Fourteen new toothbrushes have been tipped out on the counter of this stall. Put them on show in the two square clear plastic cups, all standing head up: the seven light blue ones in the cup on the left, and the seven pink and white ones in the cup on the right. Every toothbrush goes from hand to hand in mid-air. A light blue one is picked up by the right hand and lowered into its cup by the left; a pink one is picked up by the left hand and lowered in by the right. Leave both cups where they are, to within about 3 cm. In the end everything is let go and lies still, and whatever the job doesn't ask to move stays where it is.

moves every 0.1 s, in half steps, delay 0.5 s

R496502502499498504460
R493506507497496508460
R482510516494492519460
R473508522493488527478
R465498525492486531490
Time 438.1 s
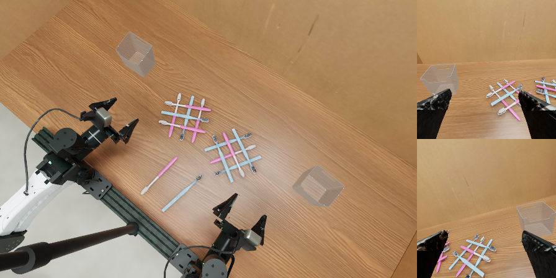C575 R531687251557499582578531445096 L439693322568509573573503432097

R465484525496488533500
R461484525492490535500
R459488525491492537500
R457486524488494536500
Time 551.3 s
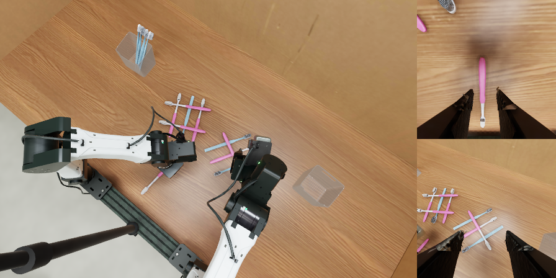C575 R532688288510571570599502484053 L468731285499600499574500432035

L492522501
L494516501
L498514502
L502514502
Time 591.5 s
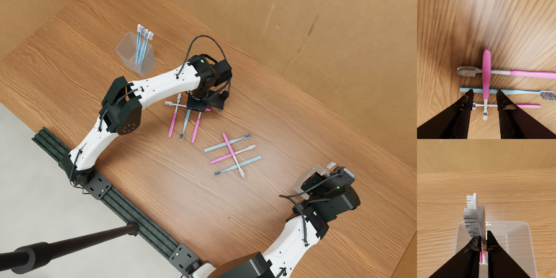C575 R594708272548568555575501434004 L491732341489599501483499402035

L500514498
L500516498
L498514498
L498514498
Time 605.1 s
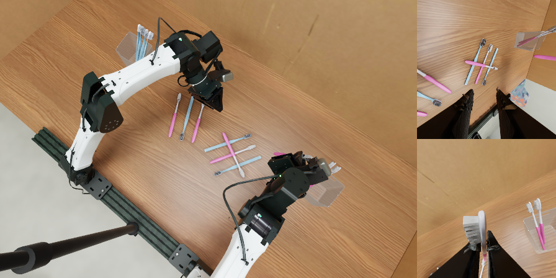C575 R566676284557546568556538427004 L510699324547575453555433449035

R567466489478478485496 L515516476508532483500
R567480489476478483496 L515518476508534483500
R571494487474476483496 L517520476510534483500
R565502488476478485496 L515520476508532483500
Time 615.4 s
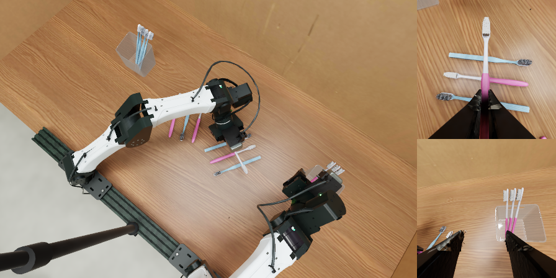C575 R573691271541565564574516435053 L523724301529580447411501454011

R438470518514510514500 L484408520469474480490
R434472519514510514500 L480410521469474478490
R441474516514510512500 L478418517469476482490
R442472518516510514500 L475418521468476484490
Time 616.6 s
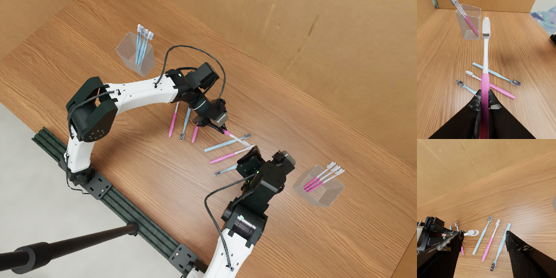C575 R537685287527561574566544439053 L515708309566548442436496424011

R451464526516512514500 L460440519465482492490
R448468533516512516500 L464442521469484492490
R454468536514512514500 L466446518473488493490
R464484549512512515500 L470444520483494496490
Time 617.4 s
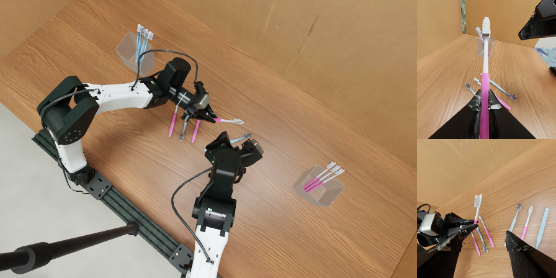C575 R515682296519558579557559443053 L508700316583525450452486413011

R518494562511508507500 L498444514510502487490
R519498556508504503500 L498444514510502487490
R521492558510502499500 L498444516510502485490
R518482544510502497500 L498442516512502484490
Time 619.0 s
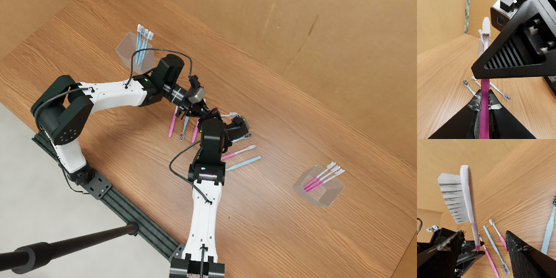C575 R510696318516557581547567443053 L504698317583524450455477414012

R510486503 L496496501
R512486502 L496496501
R512486502 L496496501
R512486502 L496496501
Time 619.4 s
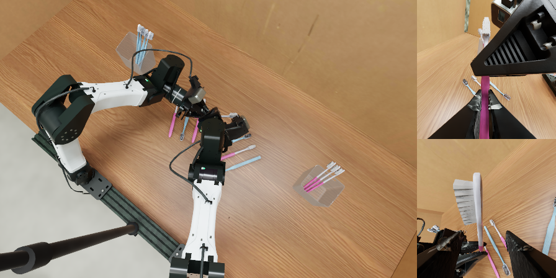C575 R510695319516556581547568444053 L504699317583524450455476414012

R512488502 L496498502
R512488502 L496498502
R512488502 L498498500
R512488502
R514488502
R510488503
R510488503
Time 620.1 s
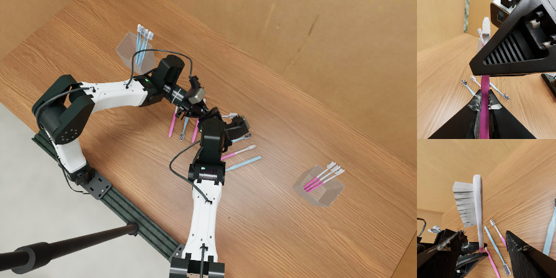C575 R510695319516556581547568444053 L504699317583523449454476414012

R510488503
R510488503
R510488503
R510488503
R510488503
R508488503
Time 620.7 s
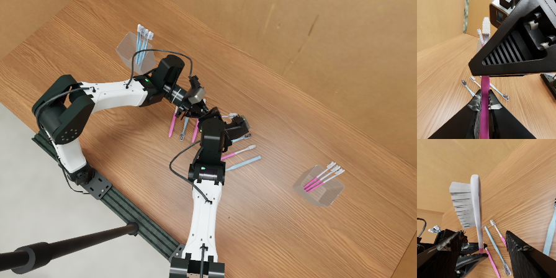C575 R510695319516556581547568444053 L504698317583523449454475415012

R506488503
R502488504
R501488504
R500490502
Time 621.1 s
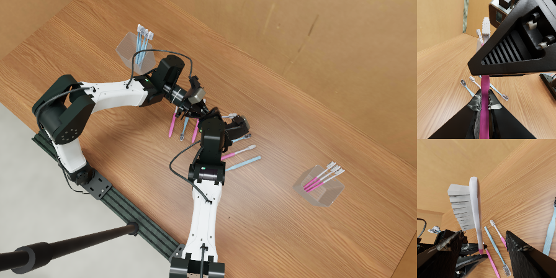C575 R510695319517556581547568444053 L504698317583522448454475415012

R500492502
R500496500
R500496500
R500496500
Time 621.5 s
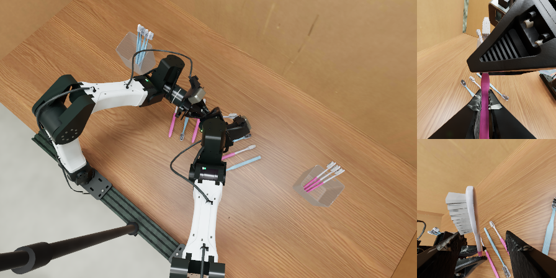C575 R511694319518555581547568444053 L504698317583522448453475415012

R500496500500500500460
R500496500500500500460
R500496502500500500468
R500500500500500500486
hold
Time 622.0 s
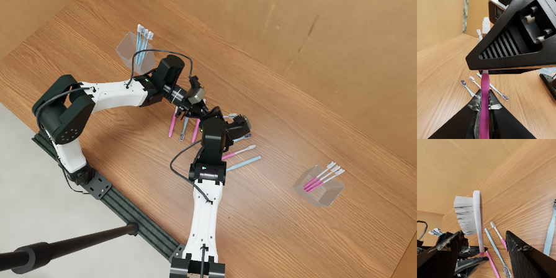C575 R511694319518555582547568444053 L504698317583522448453475415012

R500502500
R500502500
R502504500
L498500502500500500525
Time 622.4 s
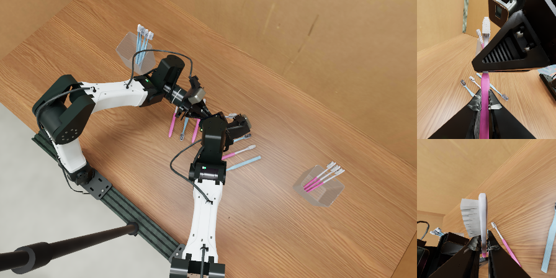C575 R511693319518555582547569444004 L504699317583522448453475415011

L498498502500500500525
L497498504500500500518
L493496507
R507498495498498500497 L483490512
R515492488496496499497 L476482519
R531474474495496495497 L475474521508498499500
R538450467495492491497 L476462521514494500500
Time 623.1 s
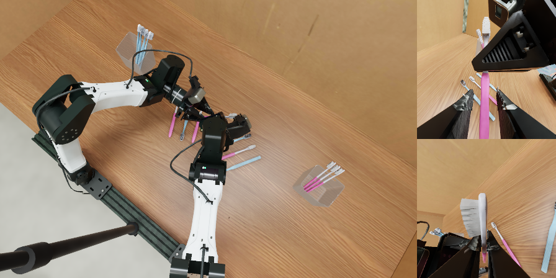C575 R511693319518555582546569444004 L504699317583522448453475415035

R527440474501492490497 L488452518520496495500
R531428476504490485497 L503450510526494495500
R536438469500488484497 L514458500524490499500
R551440459496488482497 L519470490523488505500
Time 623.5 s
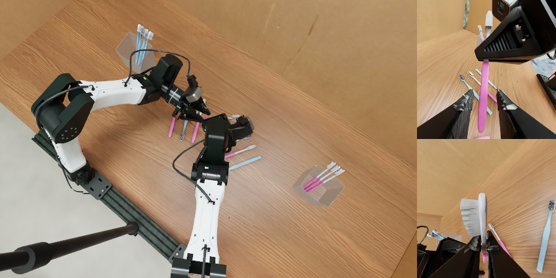C575 R514695318519557580545567441004 L500701318582524448456467416035

R531448474498488484497 L515476488517490506500
R531450476500486484497 L516490480512488513500
R541456471496486482497 L518496480512484517500
R555456461493488481497 L523498473512482519500
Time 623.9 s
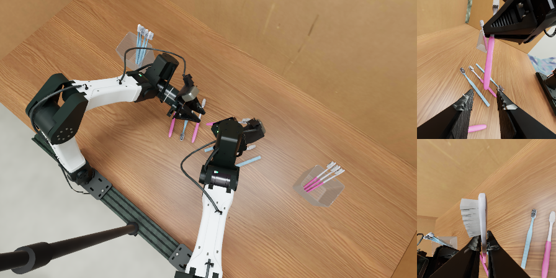C575 R522690313522560577548562438004 L497701319582529450460467415035

R535456475498488484497 L518488484512486513500
R533456476500486482497 L518490486512482515500
R541460471496484482497 L520494483512480519500
R558462462493486481497 L525498473515478520500
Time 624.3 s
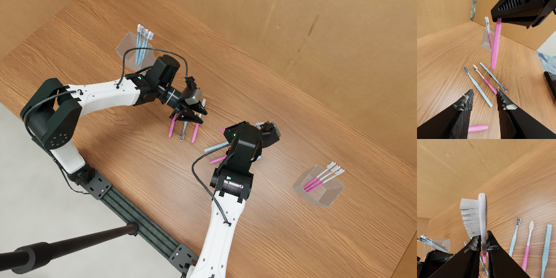C575 R531685307526562574552556436004 L499701317582536456466470411035

R537462477498486484497 L518492484512482515500
R534468480498484484497 L517494488512480517500
R539474473494484483497 L518496486512478519500
R556472467492486481497 L525492479515478520500
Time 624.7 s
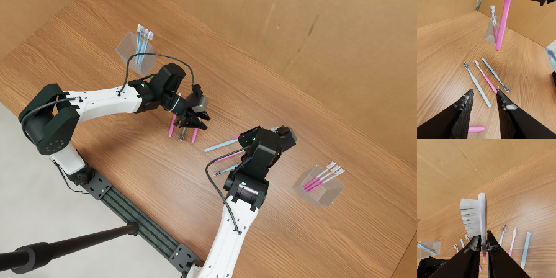C575 R541682302529564571557549433004 L502704313581546462474471408035

R536478479494486485497 L523480489514482512500
R536484481492486485497 L528474498515480510500
R544492478488486487497 L534470498517478510500
R561488470488486483497 L539476487518476514500
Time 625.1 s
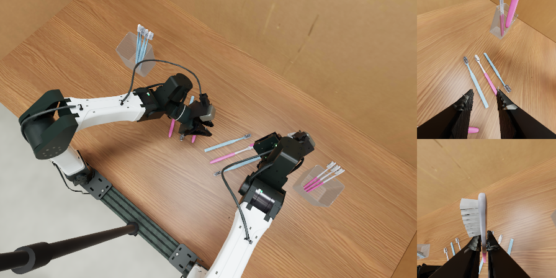C575 R552678296533564570561542433004 L505708308577557470484471406035

R542490481492488487497 L534476496515480508500
R538490483492486487497 L532484500513478510500
R544490480490486487497 L532494498514478514500
R559488472488486485497 L537502487514476518500
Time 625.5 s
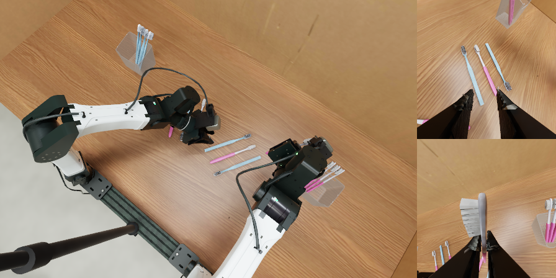C575 R561675291538563567565533432004 L506712303570567477494473404035

R540492481490486487497 L530498494512482513500
R538492483490486487497 L528498500514480512500
R546492480490486487497 L530500500514478514500
R561488474490486485497 L535506491514476518500
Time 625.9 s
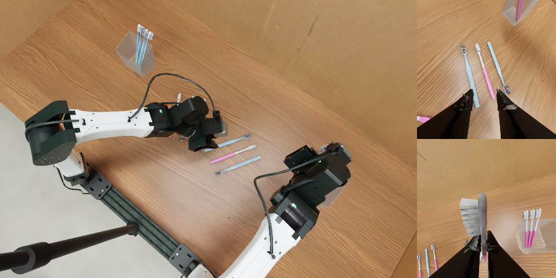C575 R573672285543564564568524431004 L510713299565575486504478402035

R540494483491488489497 L530498494513482510500
R536512485490486487497 L528500500513480508500
R540528483490486485497 L527502503514478512500
R552540477490486485497 L528508496514478514500
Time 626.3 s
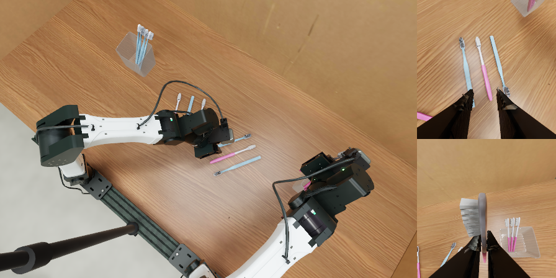C575 R582671280546564562570516431004 L512716297557582492512482402035

R532570480491488493497 L524510497514480512500
R507596491494488499497 L523506503513482510500
R488618498495488507497 L521504507513482510500
R482594500495490511497 L521496507513486504500
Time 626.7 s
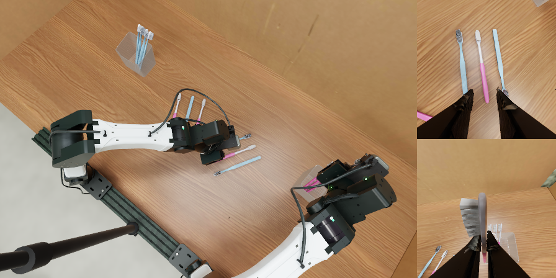C575 R593669275551562559572506431004 L514721293547588500522488403035

R482592500495492511497 L519498506512488500500
R482594502497492506497 L517500506510490499500
R478608501497492508497 L517504506510492499500
R475612497496492513497 L517502504508494499500
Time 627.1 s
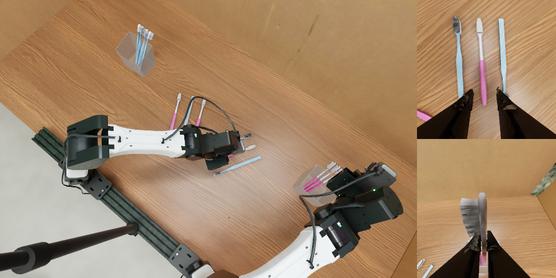C575 R600676271556559559573499432004 L515725292538592505529494404035

R475596497496492513497 L519498504508496497500
R476578499497492510497 L521494503507498493500
R478564501499492508497 L523490503507498493500
R476558501499494508497 L516490502507498495500
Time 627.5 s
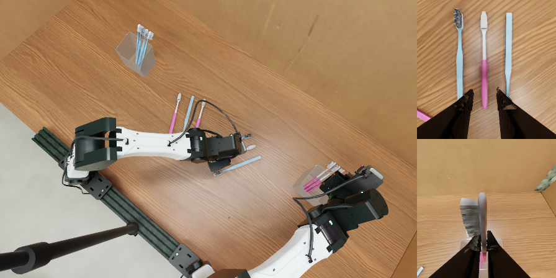C575 R600687271556559559574498432004 L515729292534594509533497406035

R476556499497494510497 L512494500508498497500
R478554499497494510497 L512492500508498497500
R478552501499494508497 L512494500506498497500
R478550499499494508497 L510494503506498497500
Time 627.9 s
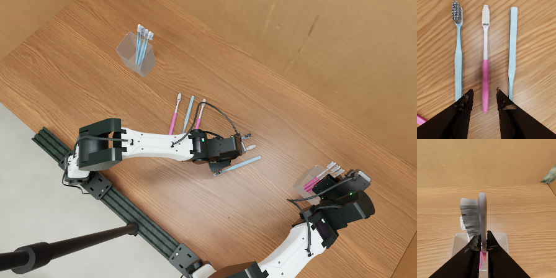C575 R600697271555560558574498433004 L516731292533594510534498406035

R476550499497494510497 L510494503506498497500
R478548499497494510497 L512492502506498497500
R478542499499494508497 L510492503506498497500
R478538499499494508497 L510492501506498497500
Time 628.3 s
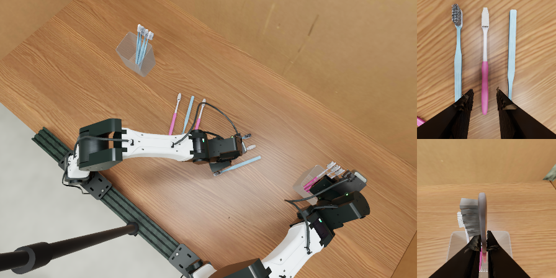C575 R600702271555560559574498433004 L516731292534594510534498406035

R478534501499494510497 L510490503506498497500
R478532503499496510497 L510490503506498497500
R478530503499496510497 L510490501506498497500
R478530503499496510497 L510490503506498497500
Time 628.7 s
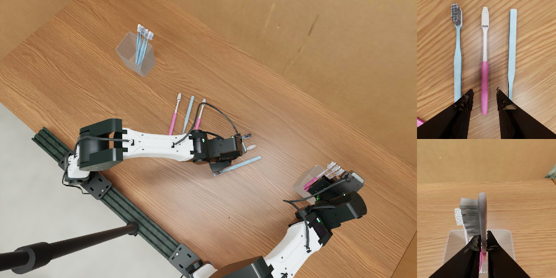C575 R600704270554560558574499433004 L516732292534594510534498406035

R478530503499496508497 L510492503506498497500
R478530501499496508497 L510490503506498497500
R478530501499496508497 L510492501506498497500
R478530501499496510497 L510490503506498497500
R478530501499496510497 L510492503506498497500
R478530501499496508497 L510490503506498497500
R478530503499496508497 L510490503506498497500
R478530501499496510497 L510490503506498497500
R478530501497496510497 L510490501506498497500
R478530501499496510497 L510492503506498497500
R478530503499496508497 L510490501506500497500
R478530503499496508497 L510492501506500497500
R478530501499496508497 L512490500506500497500
R480530501497496510497 L510492501
R478530501497496510497 L512492500
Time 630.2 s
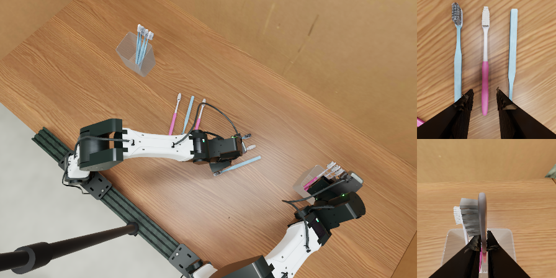C575 R599705270554560558574499433004 L516732293534594511535498406035

R478528501499496508497 L512490500
R480528503499496508497 L512490500
R480528501499496508497 L512490500
R480528503499496508497 L512490500
R480528503499496508497 L512490500
R480528503499496508497 L512490500
R480528503499496508497 L512490500
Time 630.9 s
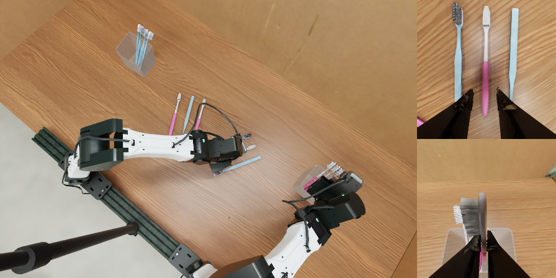C575 R599705270554560558574499433004 L516732293533594511535499406035

R480528503499496508497 L512490500
R482526500499496508497 L510490501
R486518502501496506497 L506492501
R490508503 L502496502
R492504503
R494504503
R494504503
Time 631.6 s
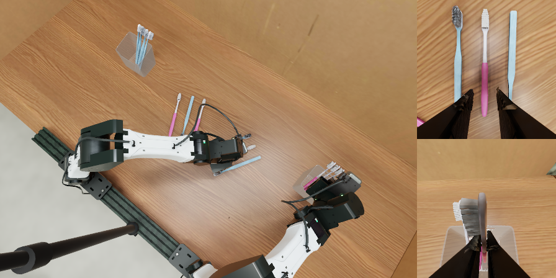C575 R598707270553562558574500433004 L517731292534593513535500406035

R494502503
R494502503
R496502501
R496502501 L498506502
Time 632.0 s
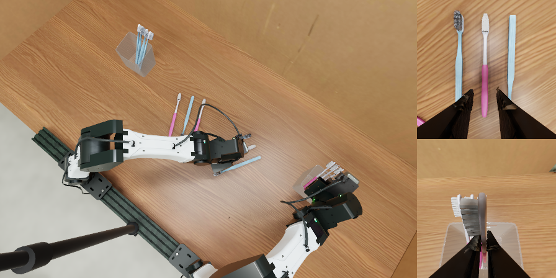C575 R598708270552562558575500433004 L518731293534593513535501406035

R496502502 L499514504
R496502502 L495526505
R496502502 L488536504
R496502501 L480544505499500506500
R496502501 L474544503499500508500
R496502501 L472544502499500510500
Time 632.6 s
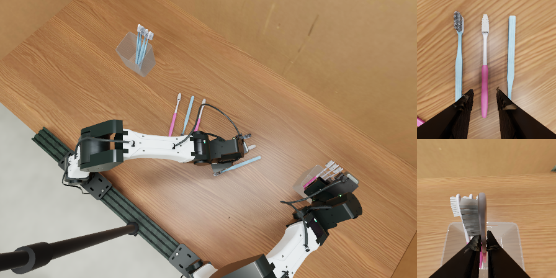C575 R598708270552562559575500434004 L518731293535593514535500406035

L474542501499500510500
L476542503499498508500
L474540503499498508500
L474536503497498508500
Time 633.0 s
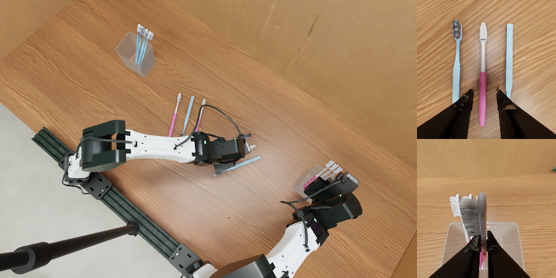C575 R597708270551562559575501434004 L520732293539591514535499406035

L474534503497498508500
L476532501499498508500
L474530501497500508500
L474528501497498508500
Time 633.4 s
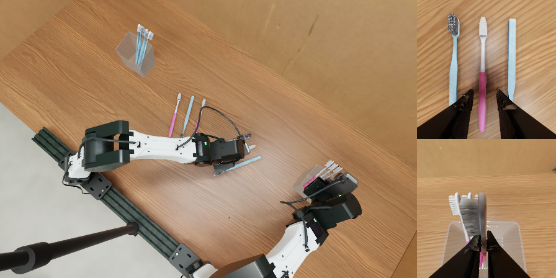C575 R597708270551563559575501434004 L521735293538591514535499406035

L474526501499500508500
L474526501499500508500
L474526501499500508500
L476526503499498508500
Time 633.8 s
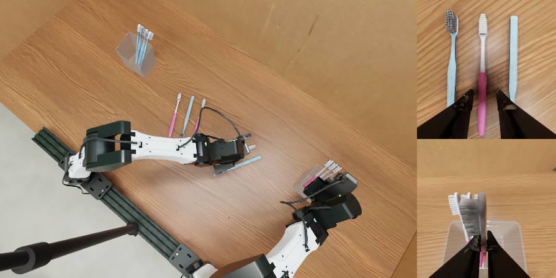C575 R597709270551563559575501434004 L520736293538591514535500406035

L476524503499498508500
L480518503499500506500
L482516502499500506500
L482516500499500506500
L486518500
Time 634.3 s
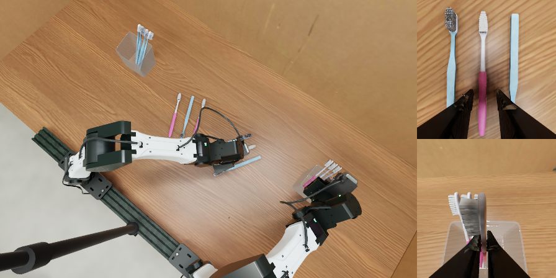C575 R597709270551563559575501434004 L520737293538592514535500406035

L484520500
L484522502
L484524502
L484522500
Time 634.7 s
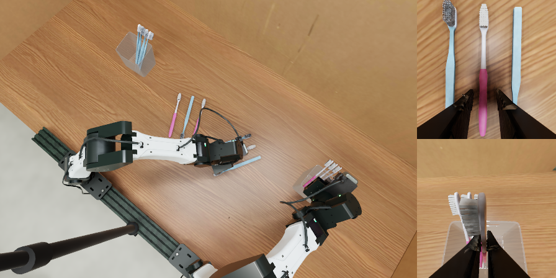C575 R597709270551563559575501434004 L519738293537592514535500406035

L484522500499500506500
L482522500499500506500
L482522500499500506500
L482522500499500506500
L482522500499500506500
L480522501499500508500
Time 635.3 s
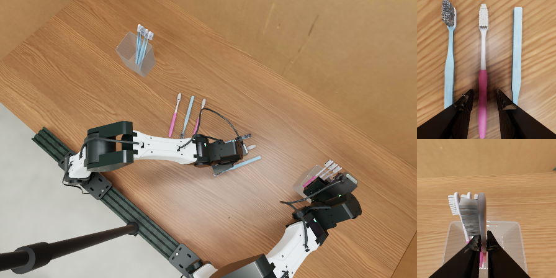C575 R597709270551563559575501434004 L520738293538592514535500406035

L480522501499500508500
R500500500500500500521 L480522501499500508465
R500500500500500500521 L480520501499500508465
R500500500500500500514 L480520501497500508489
L482520498497500506490
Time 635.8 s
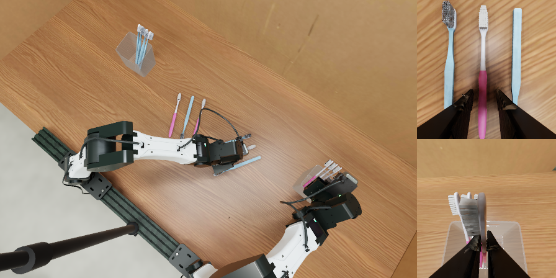C575 R597709270551563559575501434004 L520738293538591514535500406035

R493486491 L482518498497500506490
R484472482 L482518498497500508490
R460430473502498504500 L499476494498502502490
R448384468509496505500 L521434489500502498490
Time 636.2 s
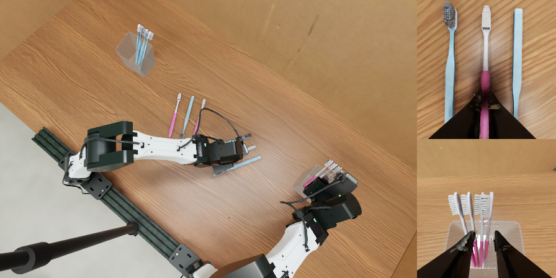C575 R597709270551563559575501434024 L520738293538591514535500406011

R440382488513494504530 L522410495499504492490
R439400512515492504530 L524394501500504484490
R437422526513490508514 L515386504500506482490
R451438528509492507500 L517388504499506480490
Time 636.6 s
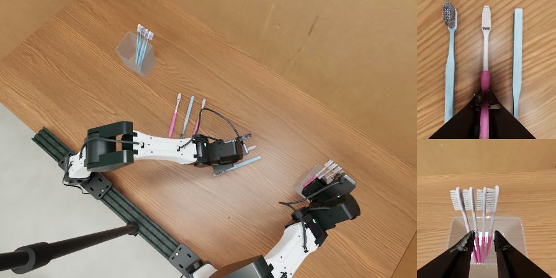C575 R593708268548566558575504434024 L520738293537592514535500406011

R448438537511492507500 L513396504497510474490
R443438544511492507500 L503412506494512470490
R431440547511492511500 L489424507490512469490
R449444541511494507500 L479446507491510479490
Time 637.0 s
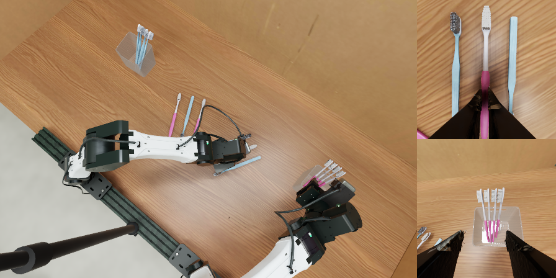C575 R583696265543566561576510436053 L520732293535593514535501406011

R449446541511496509500 L475446509491512479490
R441448542509496511500 L475440511491514475490
R433448547510494513500 L472430514488516471490
R432442549512494513500 L470426516488516467490
